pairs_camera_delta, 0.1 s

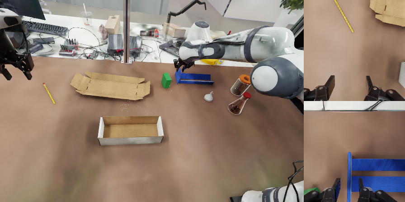R 194 -215 1025, -13 44 89, 99 0 14, 36. L -480 -88 540, -13 63 76, 98 -4 20, 59. Camera 717, 13 -63 -76

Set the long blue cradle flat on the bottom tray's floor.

R: position x=-2 y=-4 z=+5 rotation rx=+1.2 ry=-0.3 rz=+0.9 grip=+1 | L: position x=+0 y=+0 z=+0 grip=+1
